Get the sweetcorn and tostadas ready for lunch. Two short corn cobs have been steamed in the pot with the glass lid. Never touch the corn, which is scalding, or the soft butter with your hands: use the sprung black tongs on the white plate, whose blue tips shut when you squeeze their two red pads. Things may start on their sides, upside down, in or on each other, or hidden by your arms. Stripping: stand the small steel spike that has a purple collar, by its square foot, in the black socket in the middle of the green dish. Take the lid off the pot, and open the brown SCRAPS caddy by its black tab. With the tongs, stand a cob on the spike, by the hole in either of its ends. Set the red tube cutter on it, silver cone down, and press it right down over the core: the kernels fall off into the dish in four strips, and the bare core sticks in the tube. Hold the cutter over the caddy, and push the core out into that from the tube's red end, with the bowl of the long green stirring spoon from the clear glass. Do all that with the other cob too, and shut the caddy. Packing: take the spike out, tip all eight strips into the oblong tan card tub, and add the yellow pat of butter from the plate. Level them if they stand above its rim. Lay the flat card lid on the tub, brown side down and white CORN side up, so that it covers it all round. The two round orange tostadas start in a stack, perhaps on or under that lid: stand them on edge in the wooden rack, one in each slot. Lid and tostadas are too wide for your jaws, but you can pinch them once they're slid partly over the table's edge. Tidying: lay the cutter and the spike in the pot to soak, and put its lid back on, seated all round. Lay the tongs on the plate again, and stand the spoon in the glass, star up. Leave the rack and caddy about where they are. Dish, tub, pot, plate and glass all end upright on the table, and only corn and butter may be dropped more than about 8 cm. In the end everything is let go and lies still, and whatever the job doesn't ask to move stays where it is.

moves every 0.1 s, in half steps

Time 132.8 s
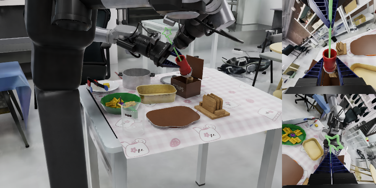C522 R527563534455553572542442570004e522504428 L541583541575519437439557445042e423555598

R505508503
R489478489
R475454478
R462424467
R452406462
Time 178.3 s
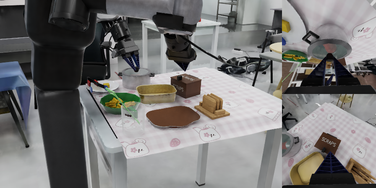C522 R544592546529576558590500456000e523518444 L492604584537587466568500573028e399540607

L500502500500500500532
L500500500500500500526
L500500500501500502507
hold
hold
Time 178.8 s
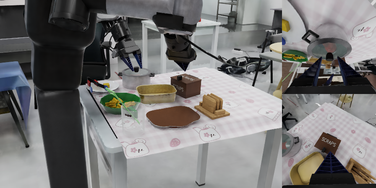C522 R544592546529576558590500456000e523518444 L492604584537587466568500573056e399540608

hold
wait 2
L500474500
L500446500
L504410499
L502394499
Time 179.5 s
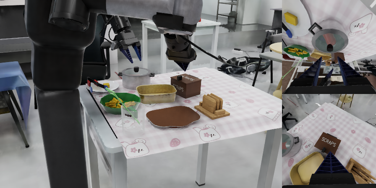C522 R544592546529576558590500456000e523518444 L491591584536587466568501574056e399533610

L504388501
L502388499e501416525
L502434499488470510500e494426516
L502482501475438522500
L496504495470432527500
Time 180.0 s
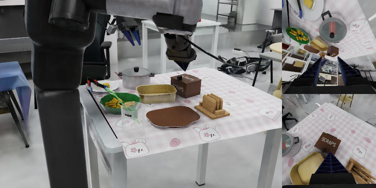C522 R544592546529576558590500456000e523518444 L492574585537587466541517589056e399519614

L499500496470432527500
L499500498470432527500
L497502497470432527500
L497502497483462515500
L499502496497494503500
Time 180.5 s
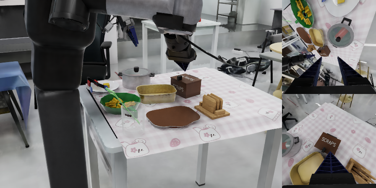C522 R544592546529576558590500456000e523518444 L492574585537587466489540591056e398515615

hold
hold
hold
L488512495491492507500e496502499
L455548488470472527500e484508494
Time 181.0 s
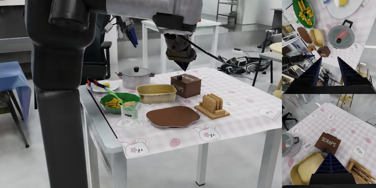C522 R544592546529576558590500456000e523518444 L490576583534586463482545587056e397516614

L412588477444446551500e468516490
L379610468426424571500e454522484
L357612463420408585500e444522478
L351602465420398593500e439516474
L355586472427398593500e440510471
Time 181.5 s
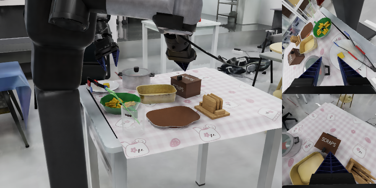C522 R544592546529576558590500456000e523518444 L457601574523566428407536503056e385520610

L370570482438408584500e444504472
L398552491456426566500e456498475
L435530498476454540500e471496485
L475512499492482515500e488498493
L496504499
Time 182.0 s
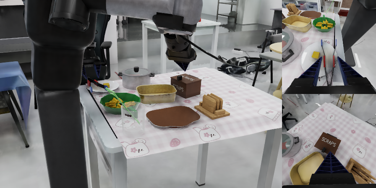C522 R544592546529576558590500456000e523517444 L439610572533556424411492455056e377520605

hold
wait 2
R500472500500500500540
R500444500500500500540
R505406503502498499533
R502392501500498500514
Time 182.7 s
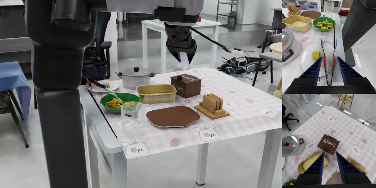C522 R544580545527577557590501456042e524511443 L439610572533556424411491455056e376520605

R505382505
R502382506
R503428503490466472500
R505474503478430444500
R499502498471420440500
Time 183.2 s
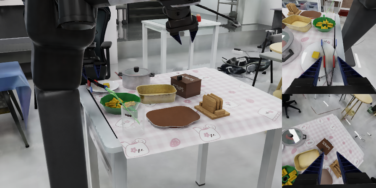C522 R544563546528576558596472491044e523499443 L439610572533556424411491455056e376520605

R499500498471422440500
R502498499471422440500
R499500498471422440500
R501498498473422439500
R499500498471422442500
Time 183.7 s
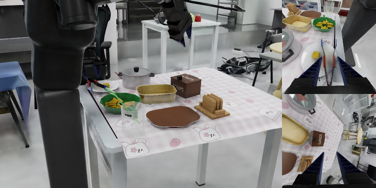C522 R544563546528577558544436563044e523494442 L439610572533556424411491455056e376520605

R501500498471422442500
R501498498471422440500
R503500497471422440500
R502498499473422439500
R503500497473422439500
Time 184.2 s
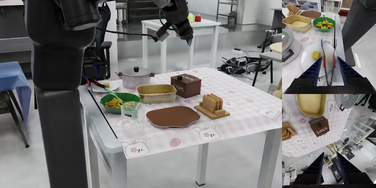C522 R544563546528576558452458577044e521489440 L439610572533556424411491455056e376520605

R501500498471422440500
R503498497471422442500
R505498496471422442500
R509498495484460467500e499496496
R506498498498494492500e504510493
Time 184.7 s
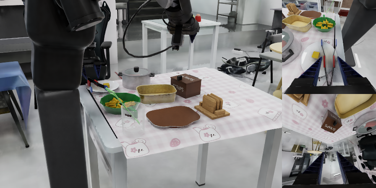C522 R544563546528577558408503540044e520484441 L439610572533556424411491455056e376520605

hold
hold
R494512493496498499500e501504502
R473550477483490499500e506516507
R441598454466480499500e512534513
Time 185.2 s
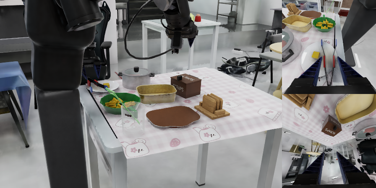C522 R541570542526581552406508534044e521487441 L439610572533556424411491455056e376520605

R410630430454470500500e515550517
R385642410448460500500e516562518
R366638392444450501500e514572519
R357620382445442505500e511578518
R359594384450440508500e506578515
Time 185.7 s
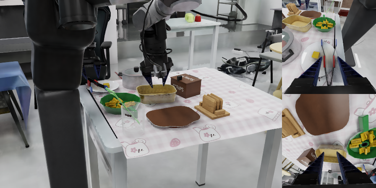C522 R510604515512598515402514484044e524503445 L439610572533556424411491455056e376520605

R372570391457442510500e501572512
R391546406466448512500e498564509
R420528429476460509500e497550505
R451512460487476506500e497530503
R479504485497492503500e498510501
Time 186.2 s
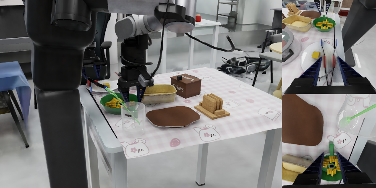C522 R489613497504600494414500449044e523516447 L439610572533556424411491455056e376520605

R495500497
hold
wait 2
R499512498
R499522496
R496518495
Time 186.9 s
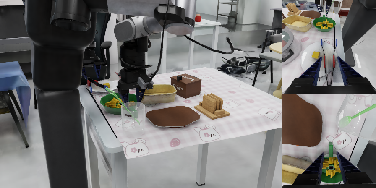C522 R488615496504600495414500449044e523517447 L439610572533556424411491455056e376520605

R497514497e499496513
R498516501e500496515
R504514501
R502514499
R500516500
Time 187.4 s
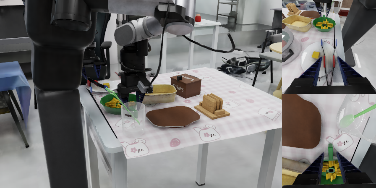C522 R488618496504600495414500449044e523518449 L439610572533556424411491455056e376520605

R498516499
R499510498
R498506499
hold
hold
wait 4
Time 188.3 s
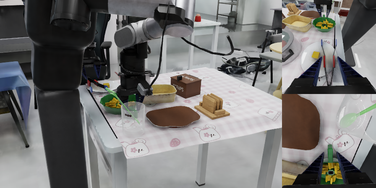C522 R488620496503600495414500449044e523519449 L439610572533556424411491455056e376520605

R500500500498498501460
R500500500498498501460
R502498501500500500470
R502498501499500498486
R502498501499500498485
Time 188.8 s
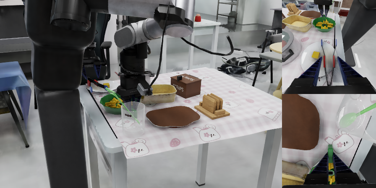C522 R488621496503600494414499449015e523519449 L439610572533556424411491455056e376520605

R502498501500500500485
hold
hold
hold
hold
hold
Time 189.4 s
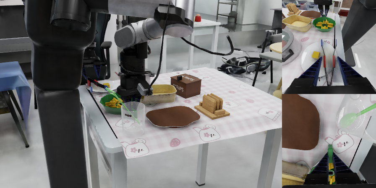C522 R488620496503600494414499449015e523519449 L439610572533556424411491455056e376520605

hold
R502470501
R501442502
R497436519504514501490
R493442533504528505490
R492464540504532505490
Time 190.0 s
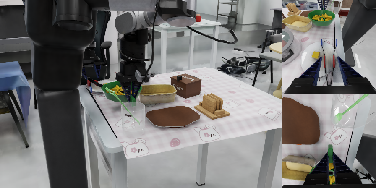C522 R487608499500600494408497462015e524512449 L439610572533556424411491455056e376520605

R495484543505536505490e500488521
R490494540504536507490e498492521
R492496540502534506490
R490496540502536508490
R491494542504536507490
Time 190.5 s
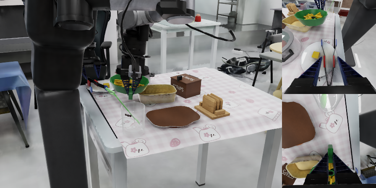C522 R485606510493600498400492495015e523512454 L439610572533556424411491455056e376520605

R489496541504536507490
R487496541503536510490
R489496541503536510490
R491496542504536507490
R489496541504536507490
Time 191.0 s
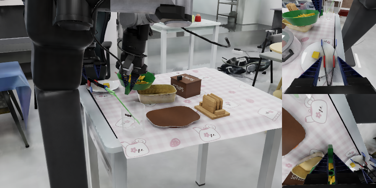C522 R483605520486599504405485529015e523515457 L439610572533556424411491455056e376520605

R489494541504536507490
R489494543504536507490
R489496543504536507490
R489496541504536507490
R489496541502536508490
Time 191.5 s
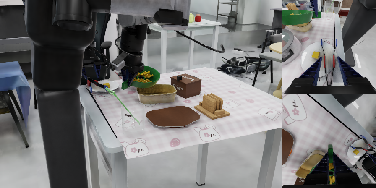C522 R481604530483598512422479559015e521518461 L439610572533556424411491455056e376520605

R490496538502532508490
R493496533504526505490
R493496527504520505490
R494498516503510503490
R496498514502510501490
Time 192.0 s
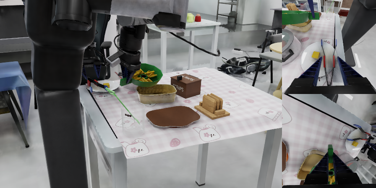C522 R480603536482597517436475573015e520519464 L439610572533556424411491455056e376520605

R494498514501514502490
R494498516501512504490
R497498518503512503490
R497498518503514503490
R493498512501510502490
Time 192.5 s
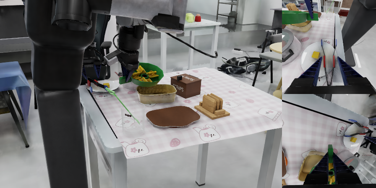C522 R479602540481596520446473580015e520521465 L439610572533556424411491455056e376520605

R496500507
hold
hold
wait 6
R501500504502502501490e501502496
R503498518510512506490e502508485
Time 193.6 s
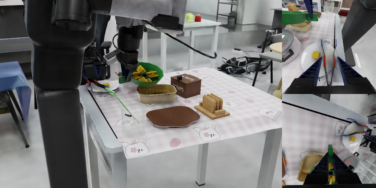C522 R479602542481596523449471581015e520522465 L439610572533556424411491455056e376520605

R506494536520524511490e505518472
R507490548528532517490e504526462
R511484553534538524490e503530451
R515476552535540530490e501532444
R518466549538540533490e497536438
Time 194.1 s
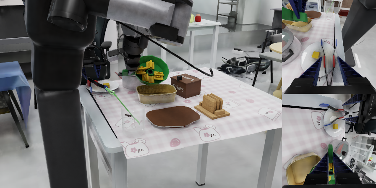C522 R483597556477580556486440579015e520528454 L439610572533556424411491455056e376520605

R518458541539538535490e494536435
R516454527537534537490e492532434
R513450517536528538490e488528435
R507452504533522534490e485526440
R503456495528518532490e485522446
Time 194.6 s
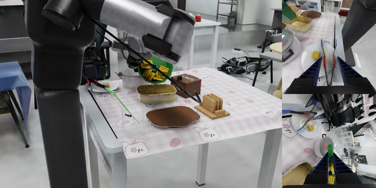C522 R487584562476548584529421554015e518536439 L439610572533556424411491455056e376520605

R497464490522512527490e486516456
R495472491516506518490e489510468
R495484491509502510490e493506481
R497492497505500505490e497502490
hold
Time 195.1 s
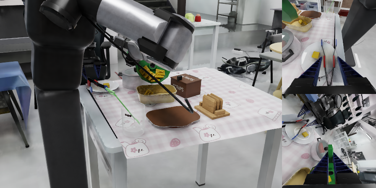C522 R487579561474536590540420544015e516538432 L439610572533556424411491455056e376520605

hold
R497502497
R497502497
hold
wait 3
R500498500501502502490e498502499
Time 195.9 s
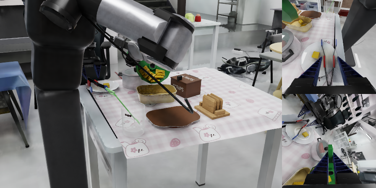C522 R486579560474536590541420543015e515538432 L439610572533556424411491455056e376520605

R504494501504504507490e496506495
R511486503510504514490e493508490
R523480502516506518490e489512482
R531478498519510524490e487514477
R533478491520510528490e485514475
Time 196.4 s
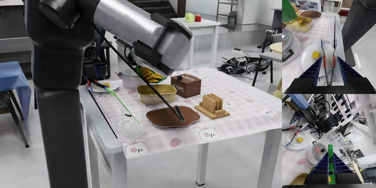C522 R490574560474519595556423531015e513541428 L439610572533556424411491455056e376520605

R532476483523506529490e484512473
R534476474523506529490e481514470
R532480466522504527490e479516469
R528480459522504527490e479514471
R526484453520502526490e479512471
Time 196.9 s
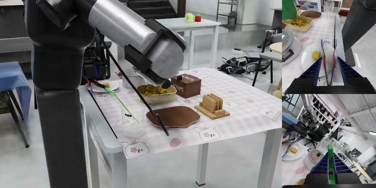C522 R496567551475491596576436514015e508544421 L439610572533556424411491455056e376520605

R519486451517500524490e480510474
R516490454516498520490e481508478
R511492459513498517490e484508482
R510496468509498510490e487504485
R507498479504500505490e493502491
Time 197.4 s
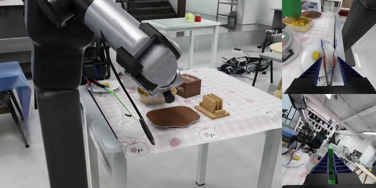C522 R498565541475476594585447509015e504546416 L439610572533556424411491455056e376520605

R506500492e497500497
hold
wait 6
R501500502e501502504
R502500506501500498490e504500505
R501502510500500492490e507498509
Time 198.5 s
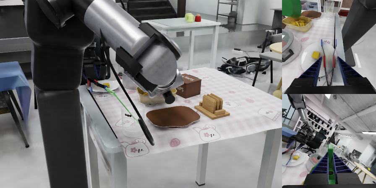C522 R499565541476476594584446508015e504546415 L439610572533556424411491455056e376520605

R498502515499502488490e508496508
R497502518498502484490e509494510
R494502522497502482490e511494511
R497504526496502478490e514492515
R493506527495500474490e517490516
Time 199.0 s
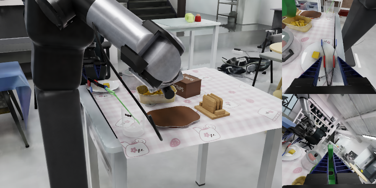C522 R500566546476484596574433507015e507544418 L439610572533556424411491455056e376520605

R492506529494502471490e518488518
R488508530491500469490e518486520
R483510530491498467490e521484521
R485512529492498463490e521484523
R481518528491494461490e520482526
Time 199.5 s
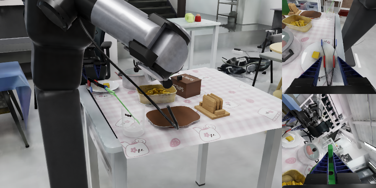C522 R497570554473500596549414513015e511540423 L439610572533556424411491455056e376520605

R478520525488492458490e522480527
R475522524488492456490e522476527
R472524518487488454490e520476528
R470530513486484452490e520474528
R471532508486482450490e521472529
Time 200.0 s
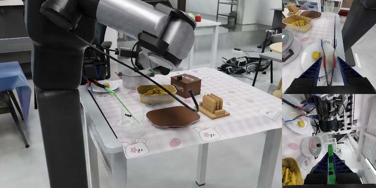C522 R492577558469524592506404527015e517534430 L439610572533556424411491455056e376520605

R468536503484480450490e519472530
R467538495484476450490e519470530
R470540488483472449490e517466531
R472542481483468447490e516466529
R472542473482466449490e514466529
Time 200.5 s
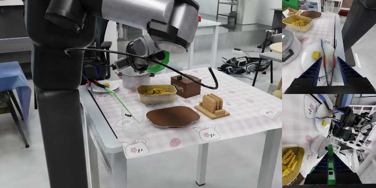C522 R484588555467553578453419536015e521526437 L439610572533556424411491455056e376520605

R475544463482464451490e512464528
R479542456482460451490e512464528
R484542450480458452490e509464526
R489538445479458456490e508464527
R493536440480456458490e507464525
